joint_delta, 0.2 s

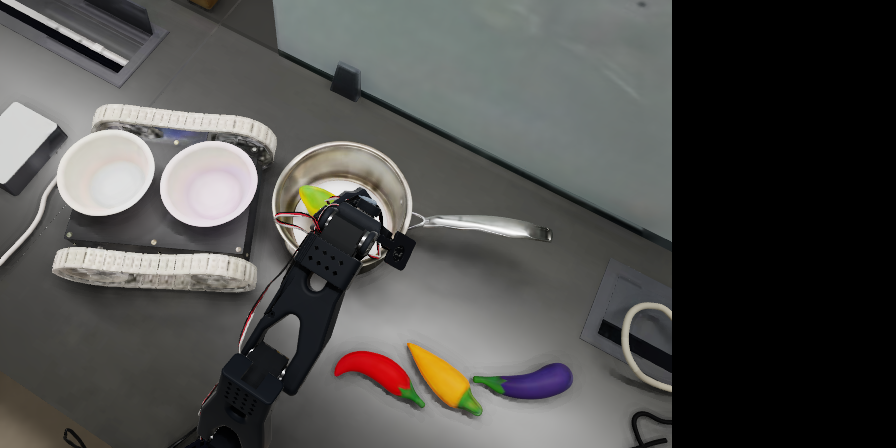R joints 3 29 -46 84 67 -19, 321 42 69, 39 31 -87, -88 41 -25, 43. Camera 99 -63 667, 32 15 -93, 50 -87 3

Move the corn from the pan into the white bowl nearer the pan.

R504436603434497496457
